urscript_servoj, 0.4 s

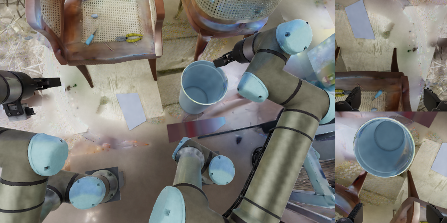R joints 52 -117 111 -102 -71 -57, 427 -323 731, 42 9 -90, -37 93 -8, 88. L joints 72 -126 112 -103 -81 -16, 376 330 762, 46 2 -89, -1 100 2, 88. Camera 72 -2 1332, 26 -11 -96, -15 -99 7
servoj([0.9101, -2.0408, 1.9331, -1.7799, -1.2397, -0.9950]) # right
rq_move(0) # right
servoj([1.2490, -2.1966, 1.9624, -1.7983, -1.4155, -0.2785]) # left
rq_move(0) # left

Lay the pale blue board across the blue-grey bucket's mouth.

servoj([1.1007, -1.8079, 1.9294, -1.9600, -1.2743, -1.3683]) # right
